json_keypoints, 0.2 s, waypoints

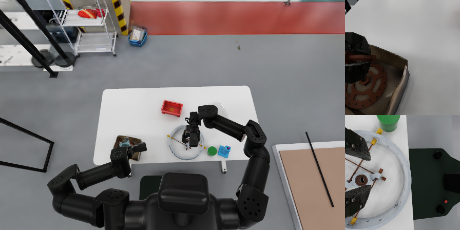R 373 -100 80, -26 0 -97, 5 100 -1, 52. L 396 317 55, 52 12 -84, -83 -15 -53, 12. Camera 69 41 1227, 41 -2 -91, -2 -100 2
{"right": {"points": [403.7, -100.6, 196.5, 371.2, -136.3, 80.9, 374.9, -64.5, 80.0]}, "left": {"points": [333.1, 302.8, 156.6, 382.4, 314.2, 46.6, 409.3, 319.1, 63.9]}}

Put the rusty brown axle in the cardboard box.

{"right": {"points": [385.2, -115.1, 199.4, 350.3, -143.3, 83.4, 363.9, -79.4, 82.2]}, "left": {"points": [333.3, 302.4, 156.5, 378.1, 313.1, 43.6, 413.9, 319.6, 66.7]}}
